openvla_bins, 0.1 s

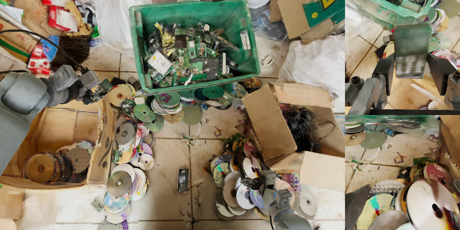R 330 214 969, -18 -51 84, 98 -15 12, 101. L -244 -91 793, 31 -15 94, 57 82 -6, 40. Camera 1158, 9 -37 -92

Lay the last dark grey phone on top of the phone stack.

128 128 128 128 128 128 255 136 128 131 130 129 125 0
